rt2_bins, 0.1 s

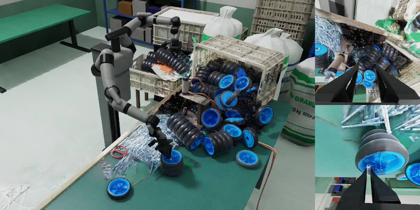R 580 -278 123, 39 -1 -92, 2 100 0, 9. L 232 392 424, 9 16 -98, -26 96 14, 44. Camera 1174 -1282 1287, -46 69 -56, 83 56 0

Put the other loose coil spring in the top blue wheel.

0 127 128 125 128 128 128 255 128 128 128 128 128 128 129
